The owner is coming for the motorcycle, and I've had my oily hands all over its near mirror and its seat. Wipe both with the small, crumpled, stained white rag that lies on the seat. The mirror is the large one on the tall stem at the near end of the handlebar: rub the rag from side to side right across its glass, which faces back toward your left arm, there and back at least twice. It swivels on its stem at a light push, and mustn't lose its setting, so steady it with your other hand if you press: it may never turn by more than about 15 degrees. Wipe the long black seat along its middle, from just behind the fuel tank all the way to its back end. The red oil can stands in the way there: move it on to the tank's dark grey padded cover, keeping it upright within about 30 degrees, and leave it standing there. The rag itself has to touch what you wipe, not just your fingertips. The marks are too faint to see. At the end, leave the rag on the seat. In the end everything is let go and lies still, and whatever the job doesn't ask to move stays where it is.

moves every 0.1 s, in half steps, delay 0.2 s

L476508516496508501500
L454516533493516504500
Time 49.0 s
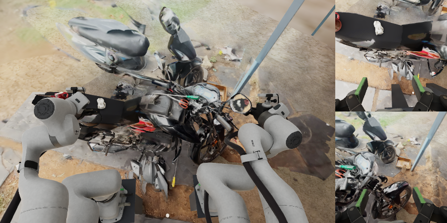C558 R607698386494556582600502507090e569662225 L394697371497588547600499507091e420652224

L431524549489524505500
L439518546491520505500
L438518555490522507500
L435516560488524510500
L428516564488528510500
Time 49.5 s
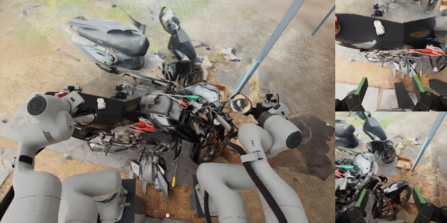C558 R607698386494556582600502507090e569662225 L386701376501590544600499499091e417645231

L443510551490522507500
L438512555490524507500
L434514556490526509500
L425516561491528511500
L440512550492522509500
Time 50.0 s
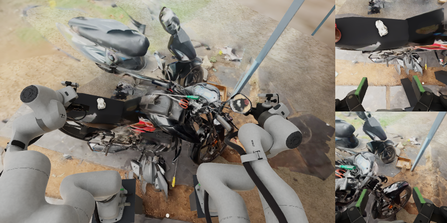C558 R607698386494556582600502507090e569662225 L375705384504592538599502485091e410636245

L437514553490522509500
L432514557490524509500
L423516562488528510500
L440512550490522509500
L441514552490524507495
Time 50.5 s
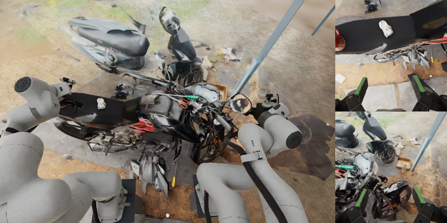C558 R607698386494556582600502507090e569662225 L363709392505594533596505471091e404630260

L441516554489526505495
L433516559487528504495
L447512546490522503500
L442514550489522504500
L441514554489524504500
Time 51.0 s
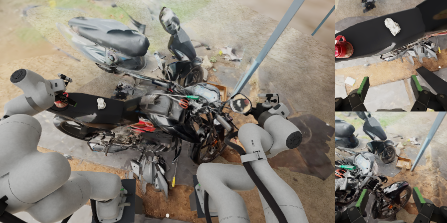C558 R607698386494556582600502507090e569662225 L352713400505596526591507459086e401627277

L434516558487528504500
L446510548489522504500
L443514551489524505500
L440516555489526505500
L431518559487528506500
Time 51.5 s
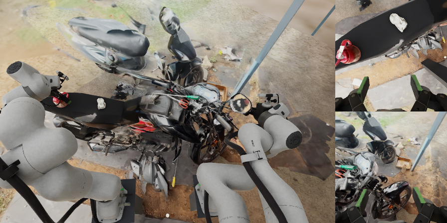C558 R607698386494556582600502507090e569662225 L341717407505598520585506447086e401627296

L443512547489522505500
L438514549489522505500
L434516550489524504500
L422518554487528504500
L438514543490522503500
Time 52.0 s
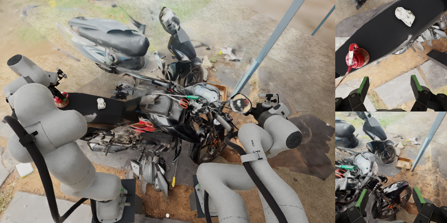C558 R607698386494556582600502507090e569662225 L331721415504599514576506436086e401632314

L436518549489522504495
L438520555489524504495
L429518560489528504500
L444514549492522500500
L440518550492522500500
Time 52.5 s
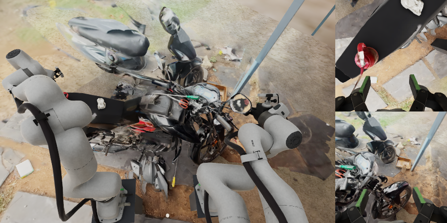C558 R607698386494556582600502507090e569662225 L319725423501600506567504426081e398641330

L437522553492522500500
L434522556492524500500
L445518546494520500500
L451522543496514499500
L459520538499508498500
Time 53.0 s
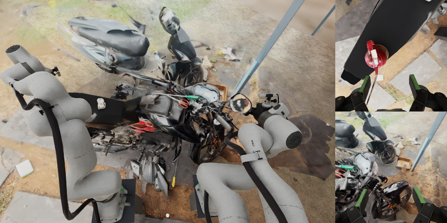C558 R607698386494556582600502507090e569662225 L308730430499600500558501418081e390653341

L466516534501506497500
L474512529501506497500
L478508524501506497500
L483506520501506496500
L485504519501504496500
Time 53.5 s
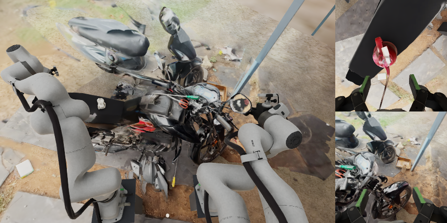C558 R607698386494556582600502507090e569662225 L302735435498600499556500417081e383663347

L486504517503504495500
L486504517
L488504516
L493500513
L497498509
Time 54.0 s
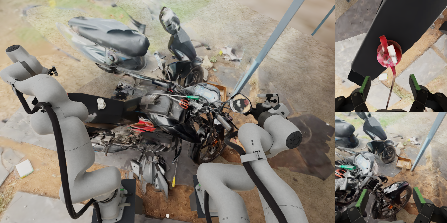C558 R607698386494556582600502507090e569662225 L299737437499600499556500417081e380668348

L500496508
L504494505
L506492505
L506492505
L503494503
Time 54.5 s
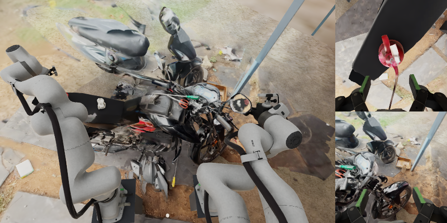C558 R607698386494556582600502507090e569662225 L298737438499600499556500417081e378671349

hold
hold
hold
hold
hold
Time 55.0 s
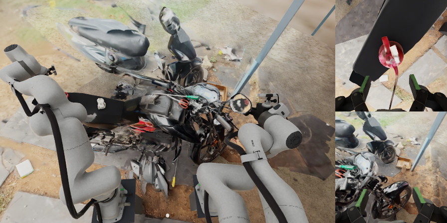C558 R607698386494556582600502507090e569662225 L298736438501600500555500416081e377671348

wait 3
L501528497498490501500
L503556495498480501500
L503558495500480500500
L503568497501476502500
L508564498501474504500
